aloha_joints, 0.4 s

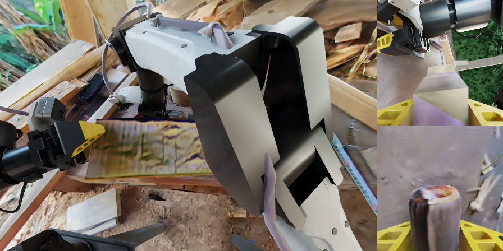R joints 44 147 132 -69 -9 -52, 355 149 23, -3 18 -98, 99 12 -1, 34. L joints 38 72 28 -46 81 15, 226 198 145, 61 -77 -17, -11 -30 95, 40. Camera 117 -6 404, 48 11 -87, 12 -99 -6
[0.661, 1.255, 0.494, -0.801, 1.406, 0.267, 0.42, 0.771, 2.564, 2.299, -1.206, -0.150, -0.908, 0.36]

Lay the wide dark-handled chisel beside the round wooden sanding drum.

[0.661, 1.255, 0.494, -0.801, 1.406, 0.267, 0.00, 0.773, 2.567, 2.306, -1.209, -0.150, -0.906, 0.51]
